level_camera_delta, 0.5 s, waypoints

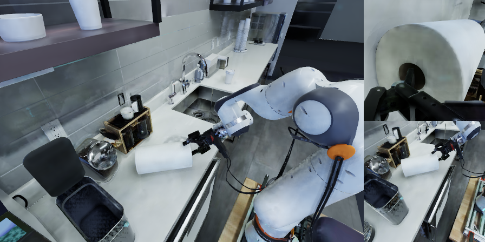R 27 646 593, -85 50 -16, -49 -87 -8, 87. Camera 757, 0 61 79, 100 0 0

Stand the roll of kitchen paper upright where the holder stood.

R481504499501500500501
